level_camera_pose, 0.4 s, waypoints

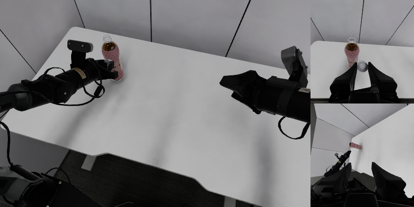R 179 376 261, -56 55 62, 66 75 -7, 55. L -163 506 447, 38 48 79, 92 -16 -35, 29. Camera 696, 0 86 50, 100 0 0
R545594315444555562566575493055 L459626362538548579592484465029

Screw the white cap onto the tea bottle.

R526590320425540553537591482055 L483606348570509571569467436000
